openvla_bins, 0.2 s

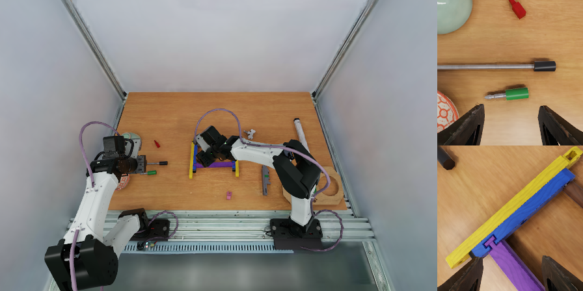R -76 55 879, -52 23 82, 63 -55 55, 48. L -325 73 800, 1 2 100, 100 -1 -1, 46. Camera 858, 0 -51 -86

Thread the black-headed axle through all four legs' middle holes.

110 129 132 139 106 116 132 129 128 128 128 128 128 127
